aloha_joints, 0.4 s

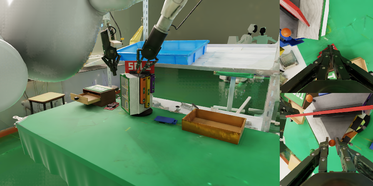R joints 141 -56 -108 79 -49 -64 104, 400 -33 253, 4 51 -86, 38 -80 -46, 16. L joints -144 71 130 -46 37 85 10, 411 136 222, -10 -26 -96, -91 42 -2, 0. Camera -435 -534 422, 82 49 -28, 51 -86 0
[-2.519, 1.242, 2.266, -0.807, 0.646, 1.487, 0.167, 0.00, 2.459, -0.976, -1.892, 1.379, -0.859, -1.122, 1.808, 0.17]

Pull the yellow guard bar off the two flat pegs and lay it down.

[-2.483, 1.256, 2.236, -0.819, 0.728, 1.443, 0.432, 0.00, 2.459, -0.976, -1.892, 1.379, -0.859, -1.122, 1.808, 0.16]
